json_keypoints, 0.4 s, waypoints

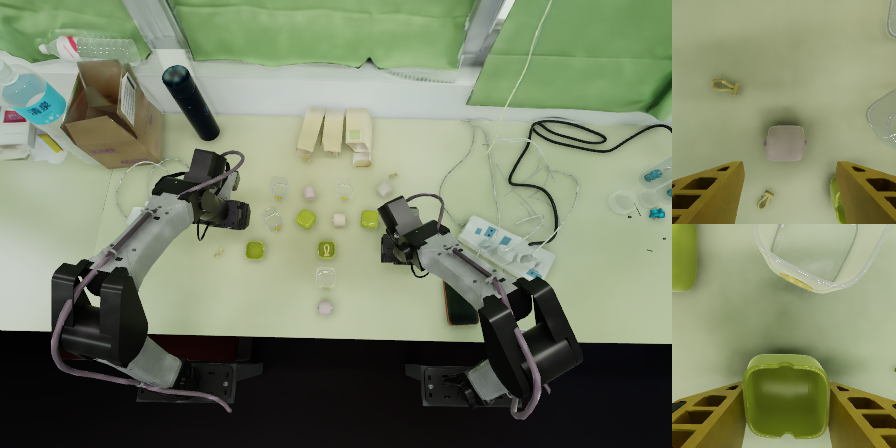R 300 -170 25, 20 -1 -98, -1 -100 1, 44. L 371 244 68, 20 -2 -98, -11 -99 0, 57. Camera 70 -26 903, 32 1 -95, 1 -100 -1
{"right": {"points": [276.1, -168.4, 142.5, 300.7, -137.8, 24.7, 299.8, -201.9, 25.3]}, "left": {"points": [346.6, 245.9, 185.0, 366.6, 205.4, 67.4, 374.9, 281.8, 67.6]}}

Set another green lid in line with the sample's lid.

{"right": {"points": [274.7, -165.2, 138.7, 298.7, -141.4, 20.9, 298.5, -191.2, 21.3]}, "left": {"points": [345.7, 245.9, 184.3, 365.1, 206.2, 66.4, 373.2, 282.2, 66.9]}}
